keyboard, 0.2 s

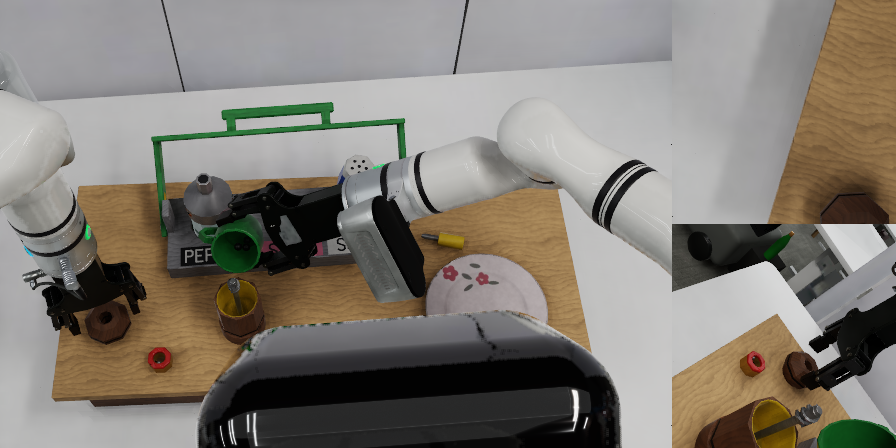R -94 757 416, -84 55 4, -45 -72 53, 50. L -251 823 364, 0 100 -1, 93 0 37, 60. Camera 971, 0 87 50, 100 0 0

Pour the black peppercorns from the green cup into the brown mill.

R> d1 x41
